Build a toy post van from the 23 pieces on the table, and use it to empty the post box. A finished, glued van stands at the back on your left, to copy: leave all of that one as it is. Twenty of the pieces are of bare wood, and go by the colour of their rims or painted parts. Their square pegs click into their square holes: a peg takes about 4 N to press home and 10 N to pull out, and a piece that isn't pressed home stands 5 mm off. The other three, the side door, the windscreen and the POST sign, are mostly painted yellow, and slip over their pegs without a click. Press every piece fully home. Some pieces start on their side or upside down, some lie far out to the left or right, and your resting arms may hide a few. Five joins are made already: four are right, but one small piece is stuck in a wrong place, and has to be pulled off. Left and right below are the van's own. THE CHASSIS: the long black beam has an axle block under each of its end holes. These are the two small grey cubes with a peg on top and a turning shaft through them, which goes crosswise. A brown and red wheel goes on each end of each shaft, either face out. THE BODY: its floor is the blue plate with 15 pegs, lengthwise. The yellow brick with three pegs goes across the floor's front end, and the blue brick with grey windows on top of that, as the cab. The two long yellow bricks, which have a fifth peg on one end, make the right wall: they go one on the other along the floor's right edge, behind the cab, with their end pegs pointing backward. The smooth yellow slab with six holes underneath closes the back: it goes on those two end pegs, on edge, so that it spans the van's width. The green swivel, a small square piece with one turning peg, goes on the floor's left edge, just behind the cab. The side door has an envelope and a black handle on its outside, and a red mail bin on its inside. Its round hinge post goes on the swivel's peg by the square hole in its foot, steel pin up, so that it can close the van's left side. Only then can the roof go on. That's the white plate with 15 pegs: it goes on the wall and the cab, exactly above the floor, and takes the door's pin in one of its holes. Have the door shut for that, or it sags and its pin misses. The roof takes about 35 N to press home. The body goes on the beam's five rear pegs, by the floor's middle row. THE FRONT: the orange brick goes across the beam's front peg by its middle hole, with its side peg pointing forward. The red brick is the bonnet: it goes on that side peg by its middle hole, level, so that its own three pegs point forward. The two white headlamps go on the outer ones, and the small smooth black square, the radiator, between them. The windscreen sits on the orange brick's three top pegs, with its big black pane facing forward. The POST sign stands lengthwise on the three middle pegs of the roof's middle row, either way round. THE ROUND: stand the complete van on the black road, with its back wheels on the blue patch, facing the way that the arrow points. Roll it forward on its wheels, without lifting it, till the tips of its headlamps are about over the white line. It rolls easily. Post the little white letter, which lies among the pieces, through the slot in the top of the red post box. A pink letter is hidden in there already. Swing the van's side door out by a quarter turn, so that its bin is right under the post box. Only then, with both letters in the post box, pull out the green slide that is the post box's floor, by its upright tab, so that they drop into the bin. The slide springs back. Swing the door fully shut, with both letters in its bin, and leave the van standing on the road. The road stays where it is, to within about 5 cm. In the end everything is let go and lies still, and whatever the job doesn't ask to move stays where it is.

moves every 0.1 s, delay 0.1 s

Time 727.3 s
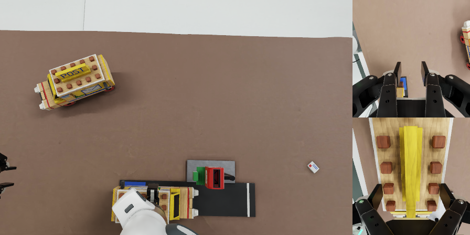C581 R487682209499600499502501600086e587580151 L400650236500600501507499600038e406582114

R500466501 L529508486500500498515
R501454501 L539511482500499496500
R502454500 L539510482500499496500
R511456501 L540510481501498495500
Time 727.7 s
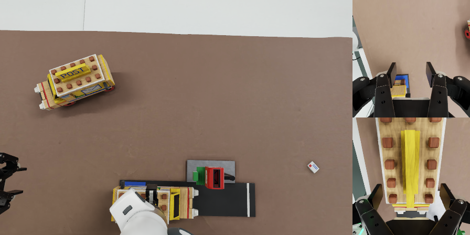C581 R486675210498600499502501600086e586580147 L406653232500600500508500600053e407582112

R521461502 L542510480501498494500
R528463504499501498500 L544511479501498493500
R538472505500502498470 L546511478500498492500
R544480504500503498470 L547511478500498492500
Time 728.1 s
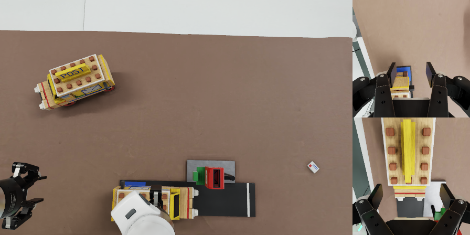C581 R492663212497600499503501600086e585579136 L420656226506600500507499600053e407585106

R548488503500504498471 L547511478500498491500
R552496502500505498486 L547511478500498491500
R553500500499505498500 L547510477500497491500
R553502499499506498500 L547510477500497492500
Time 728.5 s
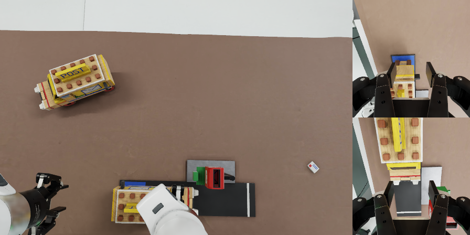C581 R506659215497600500507500600056e586580125 L433661220513599500505499600053e406587101

R552502498499506498500 L547511477500498492500
R552503498499506498500 L547511477500498492500
R551503497498506498500 L546512477500498492500
R551503497498507498500e511503480 L543513479500498493500
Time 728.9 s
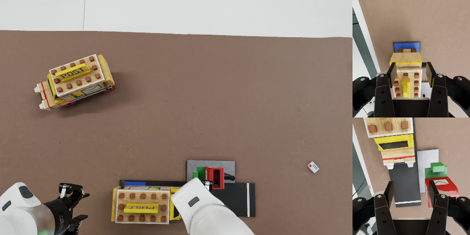C581 R519659218497600501513500599056e587582117 L444664215519598500504499600053e405589098

R550504497498507498500 L541513480500499494500
R550504497497507498500 L539514481499499495500
R550505497497507498500 L533513485499499496500
R551505497497508497500 L527513489499499496500
